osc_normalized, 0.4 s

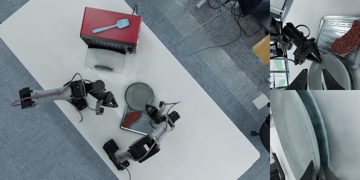R 336 -95 31, -9 81 -57, 8 -57 -82, 3. L 184 21 196, 26 -85 -46, -56 26 -79, 15. Camera 286 -36 1358, 3 6 -100, 81 -58 0

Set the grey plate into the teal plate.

[-0.011, 0.000, -0.033, 0.004, 0.020, 0.001, 1.00, 0.000, 0.000, 0.000, 0.000, 0.000, 0.000, 0.66]
